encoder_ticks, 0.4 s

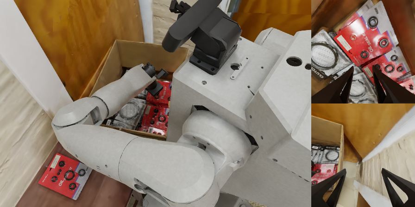R joints 2 -5 -33 130 55 -38 83, 469 -430 212, 78 3 -63, 33 -87 37, 89. L joints 68 10 -109 -88 44 54 20, 409 -194 -65, -1 -21 -98, -99 16 -2, 47. Camera -14 342 979, 31 -40 -86, -79 -61 0
2075,1996,1668,3531,2677,1612,2992,89,2816,2164,807,1048,2552,2660,2272,47

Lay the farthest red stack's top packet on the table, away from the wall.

2075,1996,1668,3531,2677,1612,2992,89,2799,2144,814,1073,2523,2666,2294,47
